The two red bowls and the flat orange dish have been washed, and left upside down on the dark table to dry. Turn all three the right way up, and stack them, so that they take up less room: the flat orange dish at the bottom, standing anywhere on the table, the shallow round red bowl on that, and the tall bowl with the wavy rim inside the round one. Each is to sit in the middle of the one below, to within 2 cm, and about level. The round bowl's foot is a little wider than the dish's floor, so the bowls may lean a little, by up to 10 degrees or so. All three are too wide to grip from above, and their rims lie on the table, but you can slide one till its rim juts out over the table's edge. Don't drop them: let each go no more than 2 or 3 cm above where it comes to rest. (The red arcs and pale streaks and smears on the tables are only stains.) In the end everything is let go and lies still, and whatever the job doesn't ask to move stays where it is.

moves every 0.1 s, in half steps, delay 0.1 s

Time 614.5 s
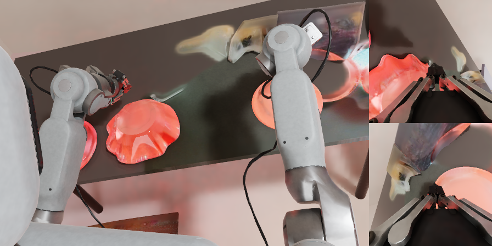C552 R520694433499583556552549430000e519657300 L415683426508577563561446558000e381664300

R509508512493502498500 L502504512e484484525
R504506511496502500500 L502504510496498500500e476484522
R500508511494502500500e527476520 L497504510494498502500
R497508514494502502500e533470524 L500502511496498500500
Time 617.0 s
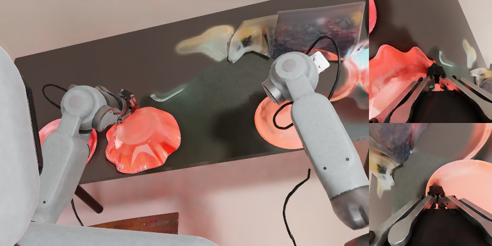C552 R523704412500585552550545426000e541658285 L416695413508580559559448562000e372664292

R503516441 L500508444
R500508461 L499506460e480498476
R502500478 L497504471e480494488
R501474491503500503500 L495496487
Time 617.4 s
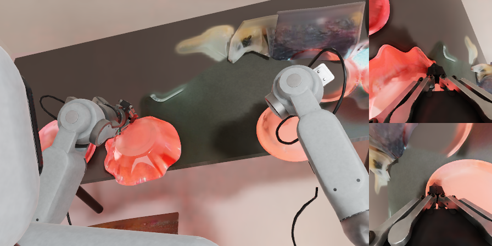C552 R523704406500585552550545426000e544660278 L416695407508580559559448562000e370665287

R502448499511502506500 L494488496
R501434497525504510540 L480474508498496501500
R498432490535504512540 L469462519498494501500
R500462457533504513540 L452456525500492500500e476480531
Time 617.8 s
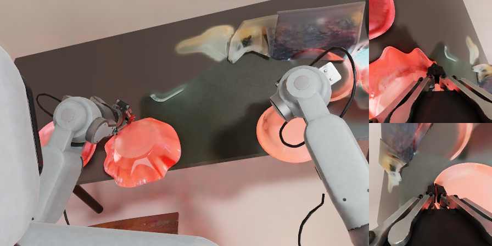C552 R523693405496577564545559433026e546661270 L414692406507582558558450564000e367663289

R501478442533504513524 L439460526498490501500e467474530
R501496452520504507511 L450474520498492501500
R498502451517504506505 L450480520500492500500
R497494448527504509500 L438486518498492501500
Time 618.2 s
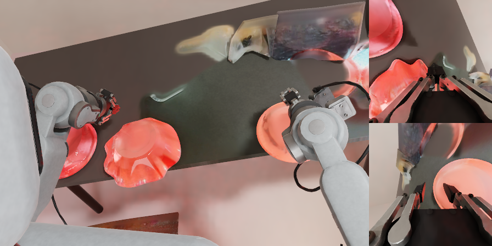C552 R523689397493562578539574444049e548663249 L405686410504582557554450568000e362659293

R500508440521502509500 L436486518498490501500e463472515
R500510440521502509500 L437490520498490501500e458468514
R503498443527504509500 L431496521496490501500
R502510439520504507500 L438498518496492501500
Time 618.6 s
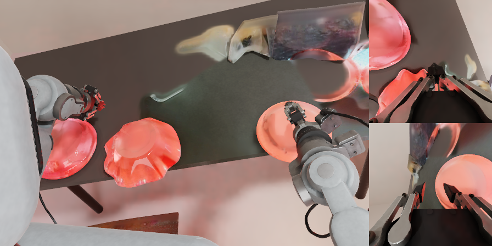C552 R523689386491546588532585459050e546661230 L392685414500583555550452572000e357655295

R503508441518504508500 L434496519498490501500
R503500441525506510500 L429498521497490499500e462470508
R500508444521504509500 L434498519497490499500e459464510
R500516440519504510500 L430500519497490503500
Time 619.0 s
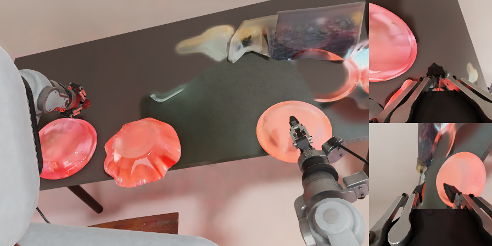C552 R522690375490531595526593473050e542658214 L379684418497584554545453576000e352651297

R506508440525506510500 L436508518496490501500
R503516443519504510500 L440508517498492501500
R503518443519504510500 L438510518497492499500e474474506
R506510440525506510500e454492458 L432514518497490499500e473472508
